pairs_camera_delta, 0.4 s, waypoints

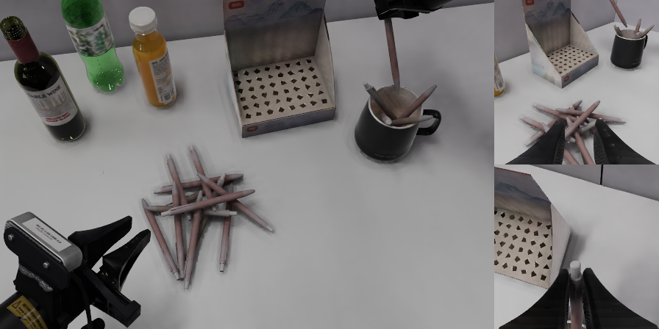R 197 -219 694, -37 6 93, 85 -37 37, 9. L -132 79 566, 56 -51 65, 81 51 -30, 21. Camera 697, 0 -50 -87

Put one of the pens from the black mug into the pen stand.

R: position x=-38 y=+0 z=-14 rotation rx=+18.4 ry=-2.8 rz=+12.0 grip=-9 | L: position x=+0 y=+1 z=+0 rotation rx=+0.2 ry=+0.2 rz=+0.2 grip=-1
